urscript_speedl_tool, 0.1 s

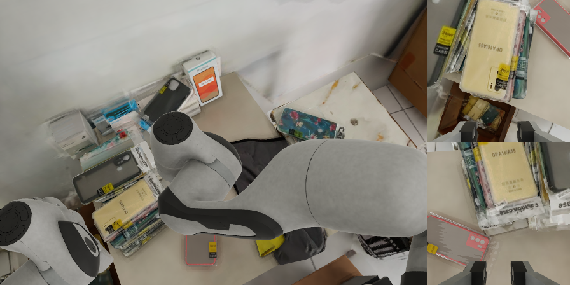R -90 789 230, -7 100 -4, -38 1 92, 21. L -297 791 97, 5 100 5, 74 0 -67, 35. Camera 962, 0 92 39, 100 0 0

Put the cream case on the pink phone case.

speedl(in_tool([0.034, 0.019, 0.018, -0.01, 0.02, -0.19]), a=5) # right
rq_move(184) # right
speedl(in_tool([-0.004, -0.022, 0.017, -0.01, 0.04, 0.11]), a=5) # left
rq_move(136) # left
